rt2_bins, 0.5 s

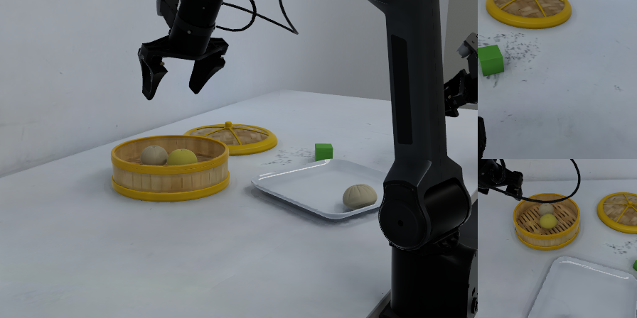R 169 -291 120, 90 1 -43, 7 -99 11, 100. L 439 178 199, 48 -14 -87, 31 95 2, 80. Camera -192 984 387, 51 -81 -29, -85 -53 0

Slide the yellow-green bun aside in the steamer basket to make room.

0 128 128 128 128 128 128 0 165 69 57 137 158 99 72
